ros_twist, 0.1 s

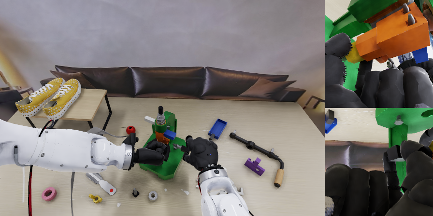R 440 -96 137, 48 55 -69, -86 44 -25, 15, tips -37 -136 193, -18 -152 190, -42 -128 96, -29 -131 86, -8 -124 83. L 489 -6 110, 86 -26 -43, -29 -96 0, 24, tips -14 136 199, -9 163 184, -28 134 93, -16 135 89, 2 128 78. Camera 83 -17 686, 72 1 -69, 1 -100 -1

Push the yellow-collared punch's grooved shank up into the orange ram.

right_twist: {linear: {x: 0.000, y: 0.000, z: 0.000}, angular: {x: 0.00, y: 0.00, z: 0.00}}
right_gripper: {position: 0.000}
right_thumb: {thumb_x: 0.000, thumb_y: 0.000, thumb_z: 0.000}
right_index: {index_x: 0.000, index_y: 0.000, index_z: 0.000}
right_middle: {middle_x: 0.000, middle_y: 0.000, middle_z: 0.000}
right_ring: {ring_x: 0.000, ring_y: 0.000, ring_z: 0.000}
right_little: {little_x: 0.000, little_y: 0.000, little_z: 0.000}
left_twist: {linear: {x: 0.001, y: 0.001, z: 0.020}, angular: {x: 0.00, y: 0.00, z: 0.00}}
left_gripper: {position: 0.000}
left_thumb: {thumb_x: 0.000, thumb_y: 0.000, thumb_z: 0.000}
left_index: {index_x: 0.000, index_y: 0.000, index_z: 0.000}
left_middle: {middle_x: 0.000, middle_y: 0.000, middle_z: 0.000}
left_ring: {ring_x: 0.000, ring_y: 0.000, ring_z: 0.000}
left_little: {little_x: 0.000, little_y: 0.000, little_z: 0.000}
